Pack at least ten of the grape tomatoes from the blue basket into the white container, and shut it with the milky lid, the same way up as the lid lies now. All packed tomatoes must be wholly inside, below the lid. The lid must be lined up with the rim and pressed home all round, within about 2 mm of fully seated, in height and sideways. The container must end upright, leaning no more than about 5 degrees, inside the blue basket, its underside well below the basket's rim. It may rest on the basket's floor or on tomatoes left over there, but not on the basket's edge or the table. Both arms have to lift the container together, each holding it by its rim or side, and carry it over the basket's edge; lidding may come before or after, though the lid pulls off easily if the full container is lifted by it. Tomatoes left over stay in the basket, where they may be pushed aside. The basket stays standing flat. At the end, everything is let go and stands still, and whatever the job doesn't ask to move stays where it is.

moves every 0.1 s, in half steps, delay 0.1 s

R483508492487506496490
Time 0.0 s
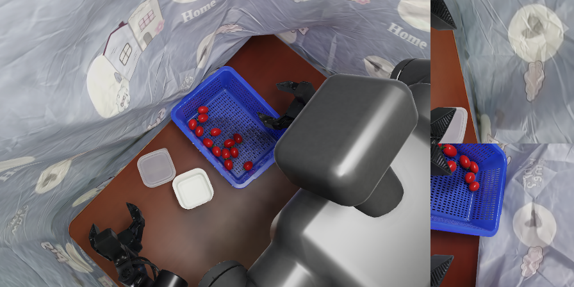C577 R537776349432557546556501583103e639689279 L426778264456558568584499555103e528706192

R465514482471512493490
R447506481469516493480e475528521
R447504484471516493485e473534532
R445506483473512491480
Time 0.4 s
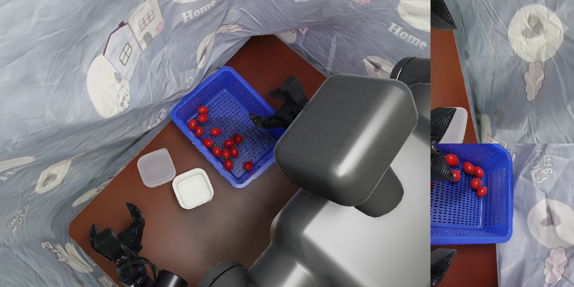C577 R532780345440570539565513575088e634693280 L426778264456558568584499555103e528706192

R447506484473516491486
R446504488474520493480e435542512
R447506490473520491486e432540519
R448510488474518490480
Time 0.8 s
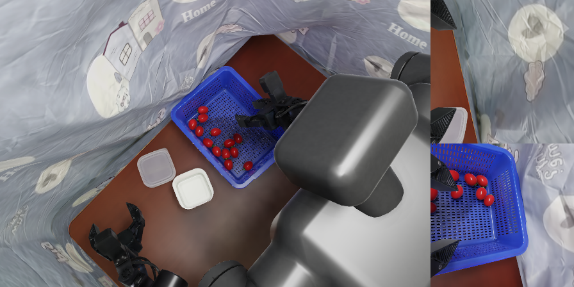C577 R523783340451582530575522562066e623701282 L426778264456558568584499555103e528706192

R447508490474520490486
R448512488475522488487e441530549
R453516492477522487493
R454520488478520485500
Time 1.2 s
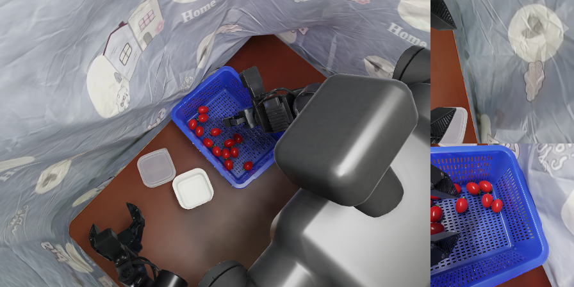C577 R514786336463591519586526545048e610707288 L426778264456558568584499555103e528706192

R453520487478522485500e443518554
R466510493488512492500e471510547
R477514498491508492500
R481522494487512488500
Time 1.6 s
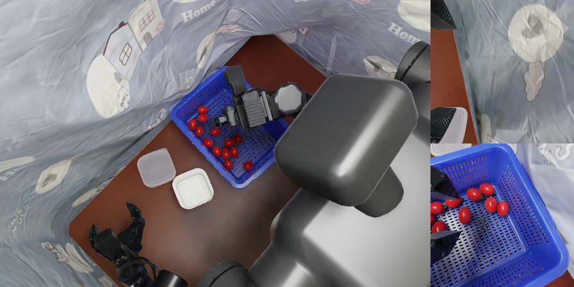C577 R508790334473596511593523531046e600711297 L426778264456558568584499555103e528706192

R473518491487514491500
R482508499493508496500
R489510498494506497500e491502530
R494514500494508495500e493500534
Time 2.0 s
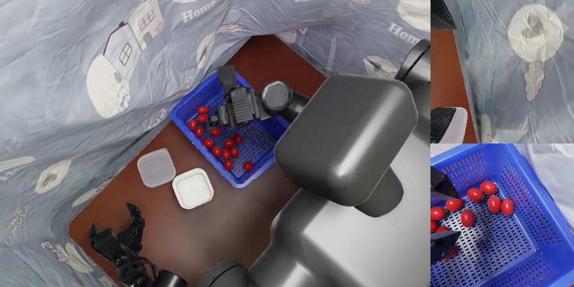C577 R504793332479598505596520521046e594711300 L426778264456558568584499555103e528706192

R500516503497506492500
R496514502495506493500
R493512499494506495500e489500527
R493512502494506495500e492498536
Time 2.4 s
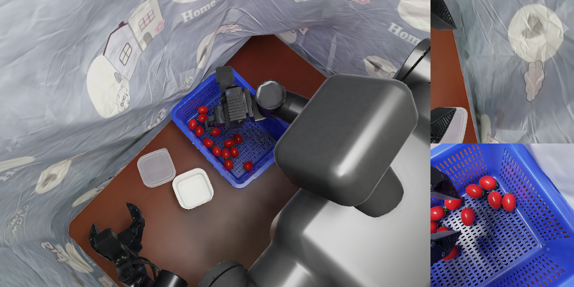C577 R504796332484599502598516515046e592711304 L426778264456558568584499555103e528706192

R500512506497504494500
R499504501
hold
Re502500510
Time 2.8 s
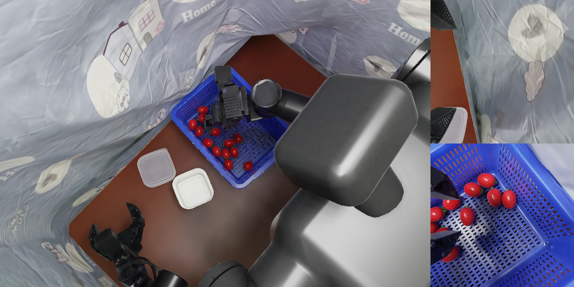C577 R504798332486599500598514513046e591711308 L426778264456558568584499555103e528706192

Re502500510
hold
hold
hold
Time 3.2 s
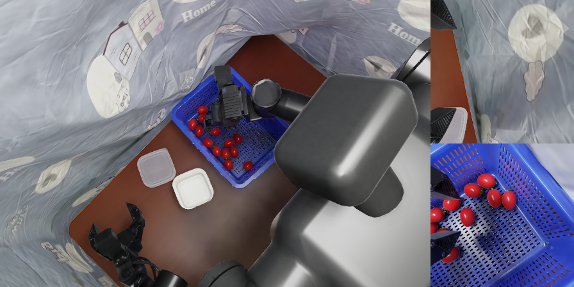C577 R503798332486599500598514512046e591711309 L426778264456558568584499555103e528706192

hold
R499524499500500500510
R499544499500500500510
R501538499500500500508
R496528499e497496533
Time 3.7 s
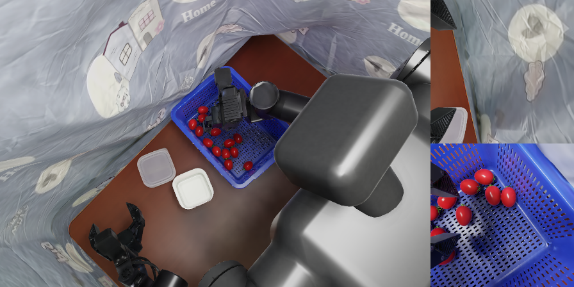C577 R504803332486599500598514512054e590711311 L426778264456558568584499555103e528706192

R493526499e496494540
R499526504
R497520500
R497516500
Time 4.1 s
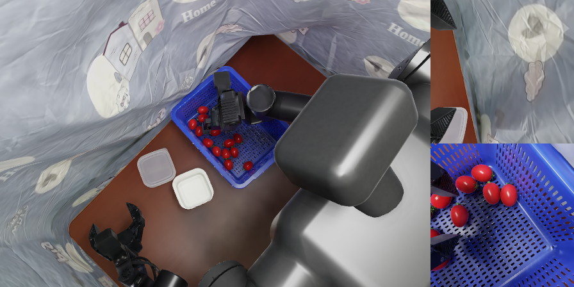C577 R503808332486599500598514512055e589710315 L426778264456558568584499555103e528706192

R494512500e494496524
R494512497e494494530
R499514504
R497514500
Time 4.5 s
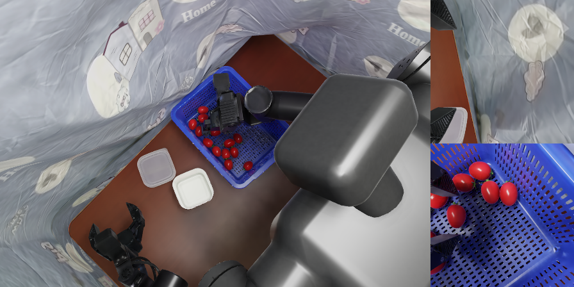C577 R502811332486599499598514512055e588710318 L426778264456558568584499555103e528706192

R497508500
R496502499
Re499496513
Re499498513
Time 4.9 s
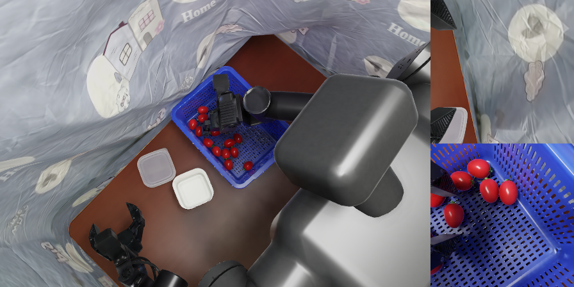C577 R502813332486599499598514512055e587710319 L426778264456558568584499555103e528706192

R502500504
hold
hold
hold
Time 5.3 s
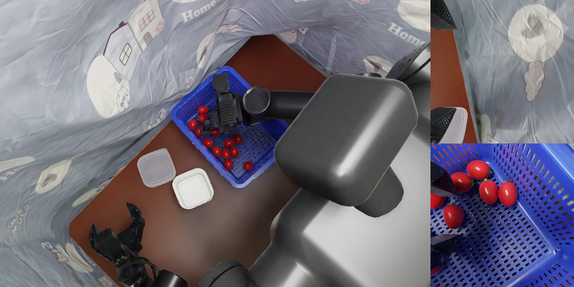C577 R502813332486599500598514512055e587709320 L426778264456558568584499555103e528706192

R501506499
R500510500
R500512500
R496508502
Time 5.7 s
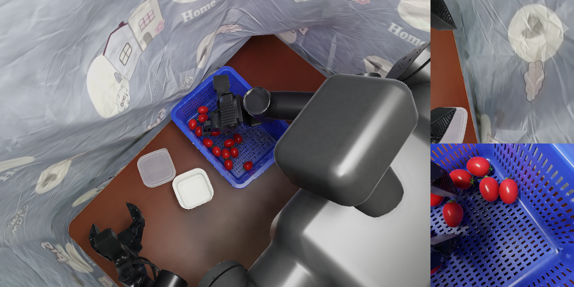C577 R502814332486599499598514512055e586709321 L426778264456558568584499555103e528706192

R497508500e491494519
R496508502e491494522
R500510506
R499510504
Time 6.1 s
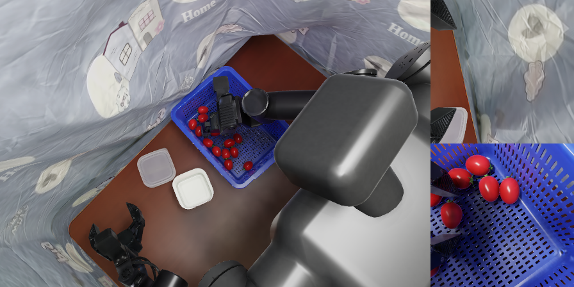C577 R502816331486599499598514512055e585709323 L426778264456558568584499555103e528706192

R500508503
R500500500
R500500500
R503500500
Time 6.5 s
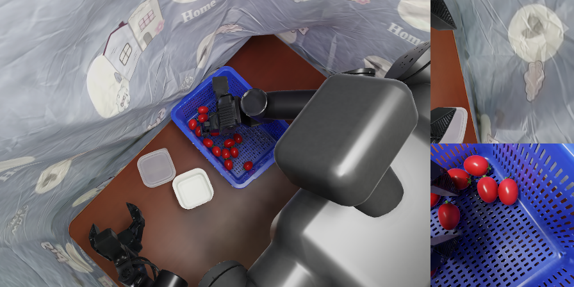C577 R501817332486599500598514512057e584708323 L426778264456558568584499555103e528706192

hold
hold
R504496501500500500463
R506490503500500497463
R506494503500500497472
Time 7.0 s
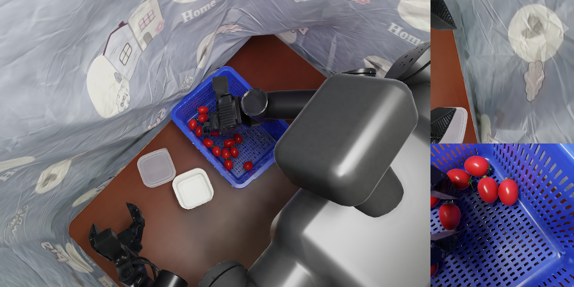C577 R502816332486599500598514512041e585708323 L426778264456558568584499555103e528706192

R500498503500500500485
R500500503500500500485
R499498501500500500485
hold
R504462501499496501490
R510424501500494503490
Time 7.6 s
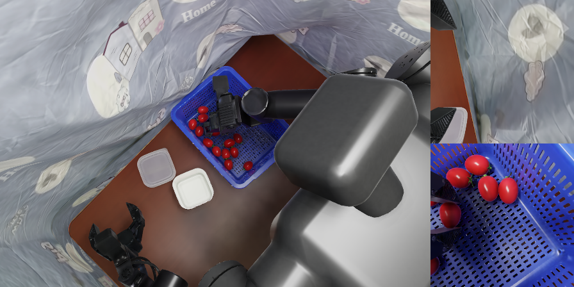C577 R502814332487599499598513513035e586708324 L426778264456558568584499555103e528706192

R511412502502480504490
R511416497500466506490
R508416497503462508490
R505416491503462508490
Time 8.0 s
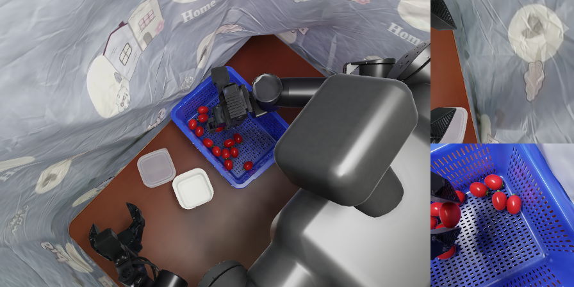C577 R505797331484599497594516530035e596707330 L426778264456558568584499555103e528706192

R496428466503462508490
R486438452503462508490
R479464434503464508490
R474484436505466507490
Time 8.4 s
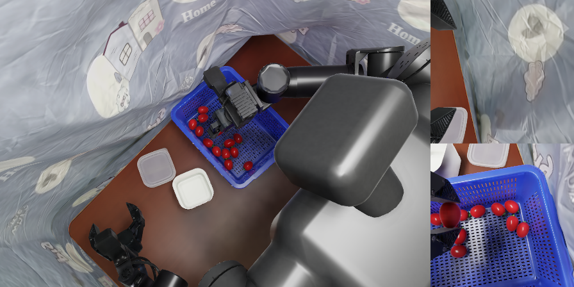C577 R504784323480598494582520554035e599704335 L426778264456558568584499555103e528706192

R480494444503476506490
R476498446502476507490
R474504436502470507490
R478502447503476506490
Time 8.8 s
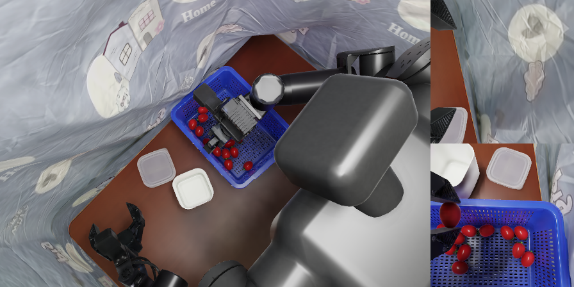C577 R500783312477597492568522570035e595704335 L426778264456558568584499555103e528706192

R478504450503478506490
R478506447502474507490
R479504446502476507490
R487502472503488503490
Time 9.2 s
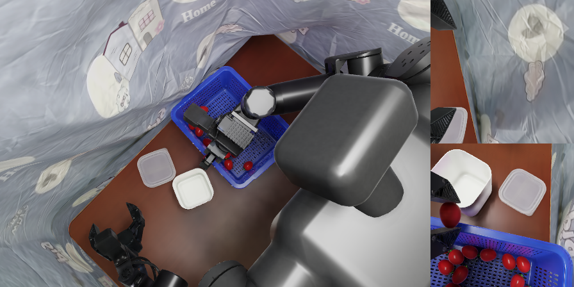C577 R496784301474596489554523581035e590705333 L426778264456558568584499555103e528706192

R490504475503490503490
R488506478502488504490
R487506472500486503490
R489506482503490503490
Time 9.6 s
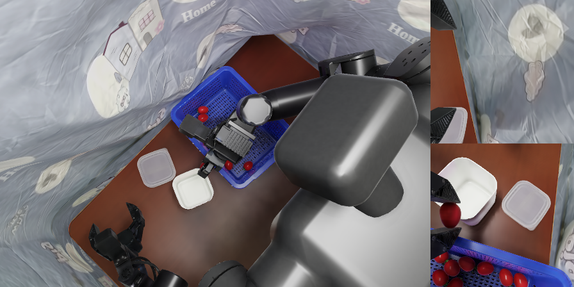C577 R494785296473596488546524585035e587705333 L426778264456558568584499555103e528706192

R491504483502492504490
R492504485500494503490
R492504488501494501490
R492502485501492501490
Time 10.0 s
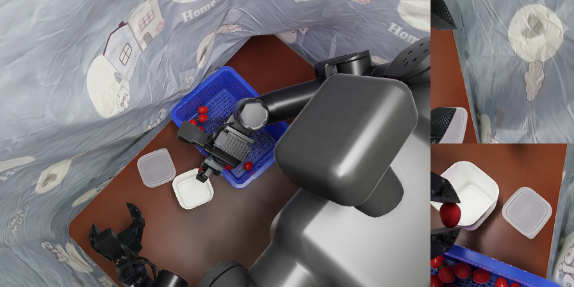C577 R492787293472595488542523588035e584705332 L426778264456558568584499555103e528706192

R492502485501492501490
R492502490
R496500496
hold
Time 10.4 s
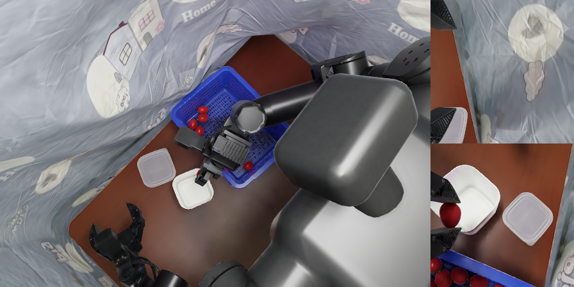C577 R491787291472595487538523590035e582705331 L426778264456558568584499555103e528706192

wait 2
R488518478500498503490
R477536457500496503490
R484530458
R483530474502482504490
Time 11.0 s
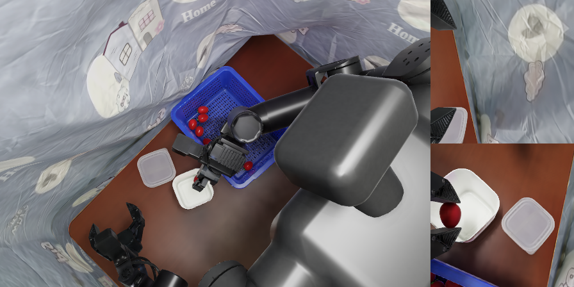C577 R489791286471595487536523590035e579706329 L426778264456558568584499555103e528706192

R478540483506470508490
R480548487510466509490
R481548485509466511490
R480556490506472508490
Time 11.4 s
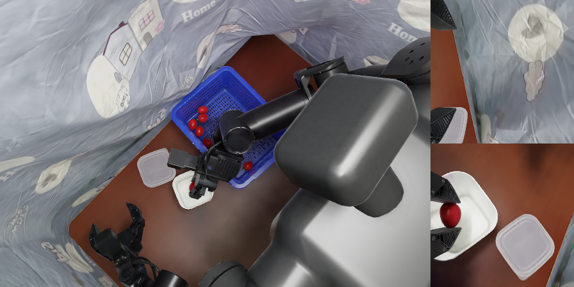C577 R484800282468593484516521596035e571705327 L426778264456558568584499555103e528706192

R477564490506478505490
R484542494504488504490
R487536494
R483544495
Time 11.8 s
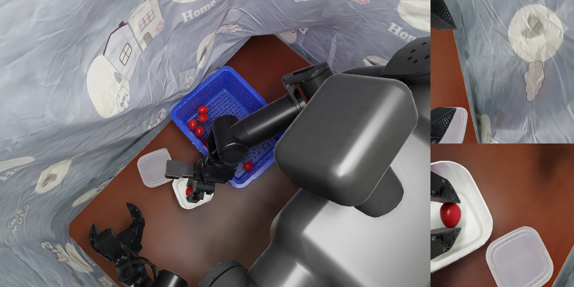C577 R481810280466593483502519598035e564703324 L426778264456558568584499555103e528706192

R490528493501500499514
R497508500501498499511
R496500504503498500508
hold
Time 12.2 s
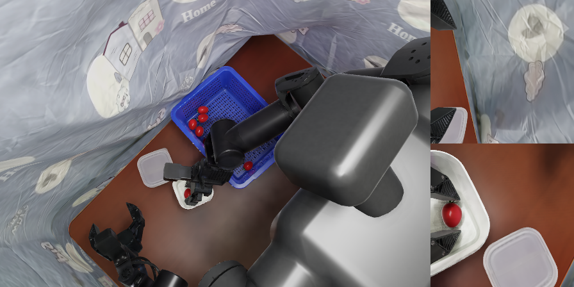C577 R479815279467593483502519598044e559702321 L426778264456558568584499555103e528706192

hold
hold
hold
R503464503499504499500
R507428504
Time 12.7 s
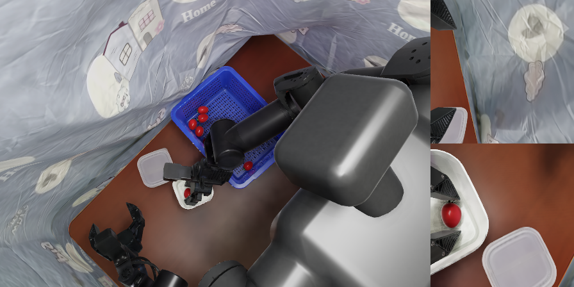C577 R479814279467593483502519598045e560702322 L426778264456558568584499555103e528706192

R509408511498516496500
R512404514498530490500
R526412519497534489500
R540422531497534489500
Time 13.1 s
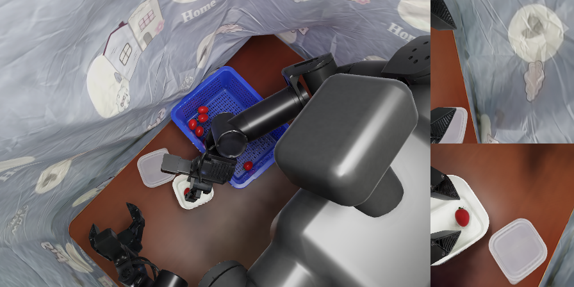C577 R482795282470595488518518597045e567702329 L426778264456558568584499555103e528706192

R549450542497530489500
R549468544497526492500
R547480540498522493500e557508506
R547490540498522493500e558508502
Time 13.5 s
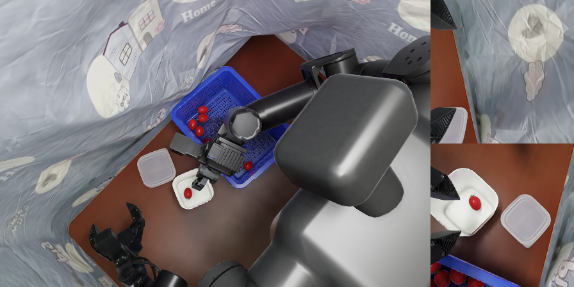C577 R490785290474596493539517591045e579704333 L426778264456558568584499555103e528706192

R553494543498526493500
R552498544500524492500
R551498541500522492500
R552496547500526494500
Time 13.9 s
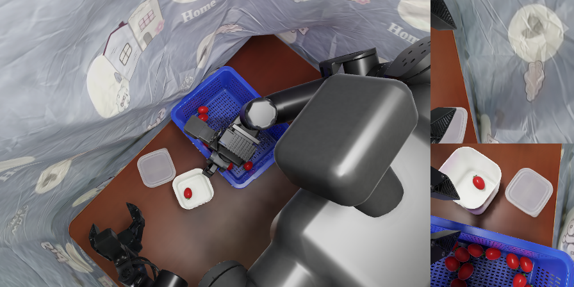C577 R500783299478598497554515583045e590705334 L426778264456558568584499555103e528706192

R552498544500524494500
R554500541501522493500
R553498546501524493500
R551498541500524494500
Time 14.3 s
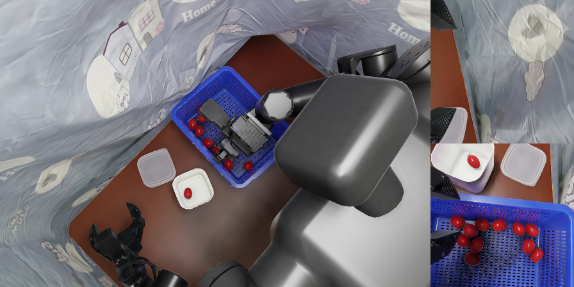C577 R509782309482598501568512572045e600704335 L426778264456558568584499555103e528706192

R552504544503524494500
R556508546503526494500
R550510543503522494500
R543530536503522494500
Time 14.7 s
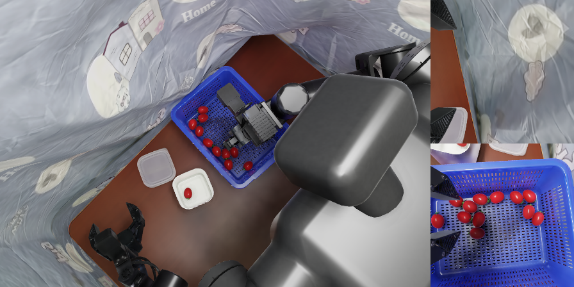C577 R519783319486599506580508559045e609702335 L426778264456558568584499555103e528706192

R534546531501524496500
R534550522501522496500
R522530512501512496500
R508526500
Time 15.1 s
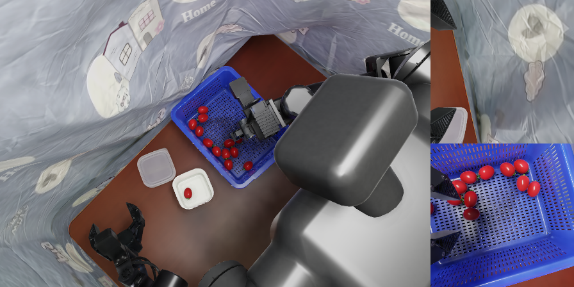C577 R525790325489599510588505547045e613702333 L426778264456558568584499555103e528706192

R501530499
R501530499
R500524497
R499518499
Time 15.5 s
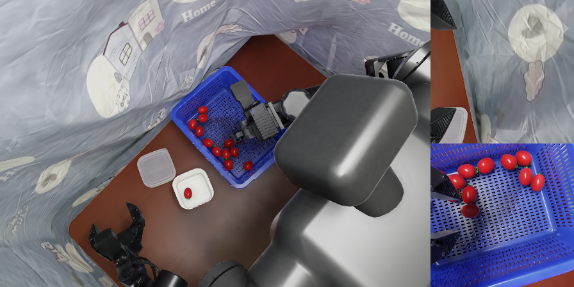C577 R525795325490599510589504546045e612703332 L426778264456558568584499555103e528706192

R500516500
R500516500
R499516499
R499514499
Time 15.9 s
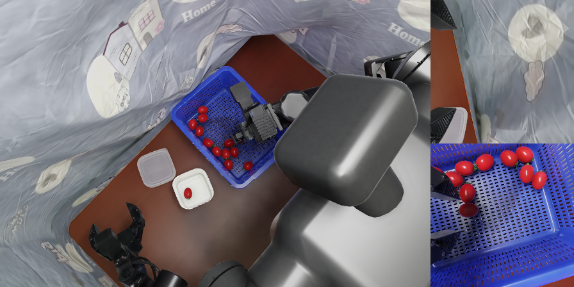C577 R525799326490599510589504546045e611703331 L426778264456558568584499555103e528706192

R499510499
R500506500
hold
hold
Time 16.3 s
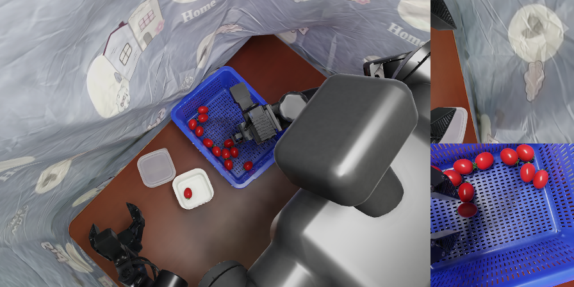C577 R525800326490599510589504546045e610704331 L426778264456558568584499555103e528706192

hold
R494524500
R490544505
R492542506
R496534504
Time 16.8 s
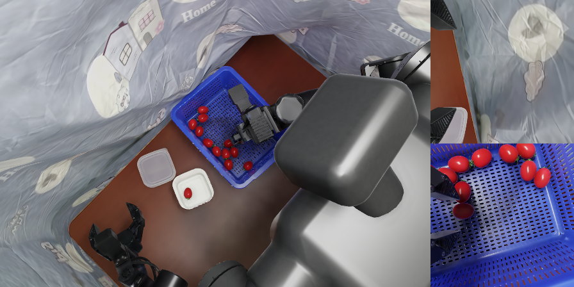C577 R524806326490599509589505546045e608705330 L426778264456558568584499555103e528706192

R499530504
R501524501
R500518503
R501516501
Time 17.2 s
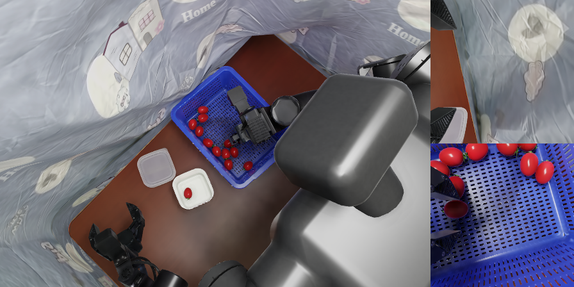C577 R524811327490599510589505546045e605705330 L426778264456558568584499555103e528706192

R501510501
R501510501
R500512503
R503514503
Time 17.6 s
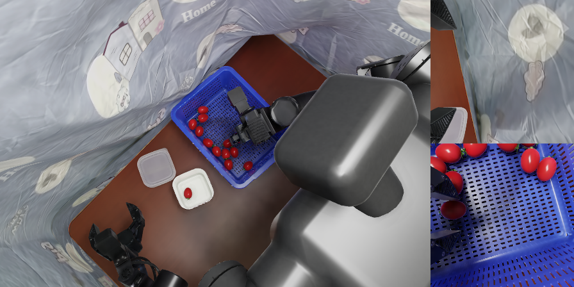C577 R524814328490599509589505546045e604706329 L426778264456558568584499555103e528706192

R503510503
R501504501500500500474
R500500500500500500474
R499500499500500500481
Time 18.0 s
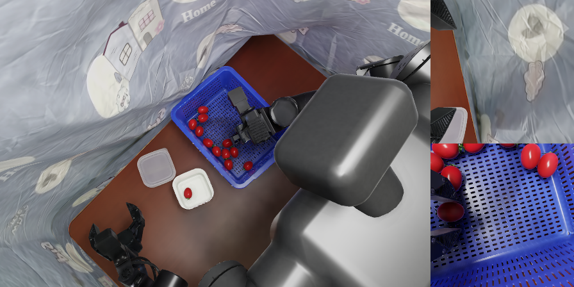C577 R524815328490599510589504546032e604706329 L426778264456558568584499555103e528706192

R500500500500500500493
R500500500500500500493
R500500500500500500493
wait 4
R501462499499498501490
R503424497
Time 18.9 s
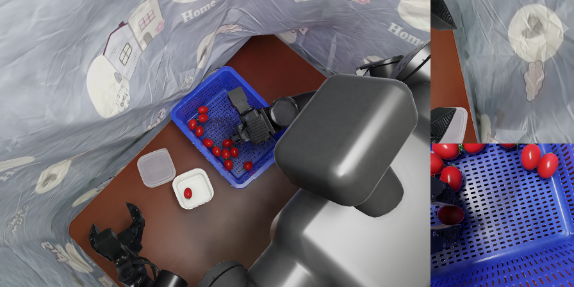C577 R524814328490599509589505546026e605705330 L426778264456558568584499555103e528706192

R504400498497486503490
R504392493494476503490
R489396485496476502490
R469400472496476504504
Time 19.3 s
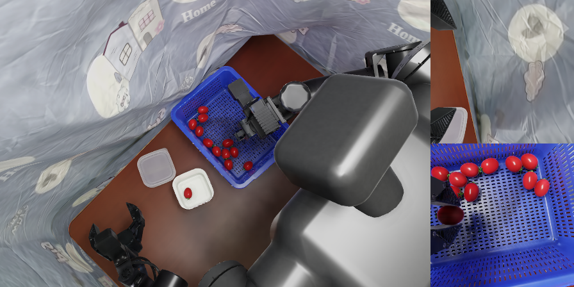C577 R525795326489599505583507555026e611701336 L426778264456558568584499555103e528706192

R454434455495478506500
R451468456499482504490e463516488
R451482444497482503490e454522480
R470490465496490502490
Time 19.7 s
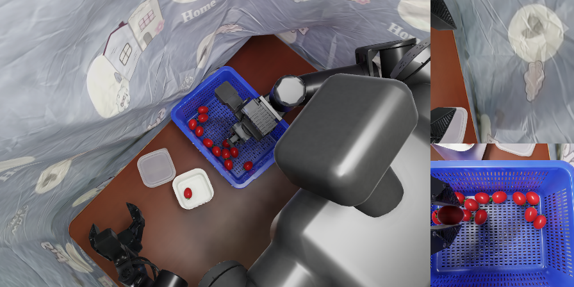C577 R517783317486599501574510567026e606702337 L426778264456558568584499555103e528706192

R467498468496490502490
R460506458499486501504
R448504442497484503500
R467502462497490503490
